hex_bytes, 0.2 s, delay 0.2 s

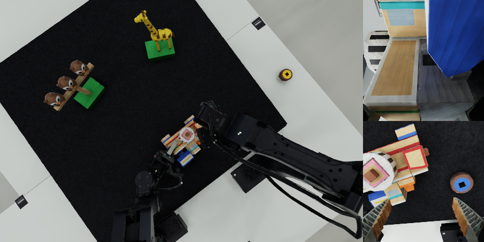R 105 681 -7, -16 98 -7, 92 17 35, 77. L -33 768 -50, 52 24 82, -20 97 -16, 62. Camera 833, 0 100 6, 100 0 0

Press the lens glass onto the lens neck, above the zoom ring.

78392588177C81385826E8008008008008008008B4
